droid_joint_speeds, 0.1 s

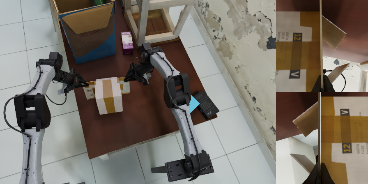R joints 8 165 140 -68 -51 104, 489 -108 161, -14 76 -63, -97 2 24, 2. L joints -9 164 139 -67 51 -106, 490 105 162, -14 -76 -64, 97 3 -24, 2. Camera 37 4 1103, 36 -16 -92, -19 -98 9

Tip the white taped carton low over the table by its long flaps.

[0.00, -0.03, -0.07, 0.04, 0.00, 0.00, 1.00, 0.00, 0.00, 0.00, 0.00, 0.00, 0.00, 1.00]
